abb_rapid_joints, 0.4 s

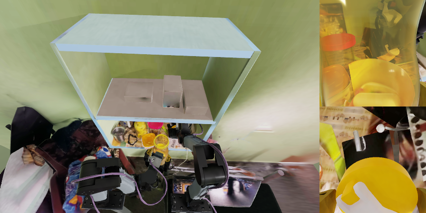R joints 8 94 45 3 -1 0, 403 -169 76, 68 12 -73, 16 -99 -2, 79. L joints -76 98 19 70 -57 -6, 211 -55 141, 94 -32 -8, -33 -95 -2, 88. Camera -105 -44 886, 67 0 -74, 3 -100 3
T_ROB_R: MoveAbsJ [8.0,94.2,44.9,2.6,-1.4,-0.2], vmax, fine, tool0;
T_ROB_R: g_MoveTo 78.6;
T_ROB_L: MoveAbsJ [-76.5,97.6,19.4,69.6,-57.3,-6.2], vmax, fine, tool0;
T_ROB_L: g_MoveTo 87.5;

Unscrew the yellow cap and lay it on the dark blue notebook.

T_ROB_R: MoveAbsJ [8.5,95.3,45.2,1.9,1.0,1.1], vmax, fine, tool0;
T_ROB_R: g_MoveTo 93.0;
T_ROB_L: g_MoveTo 62.9;
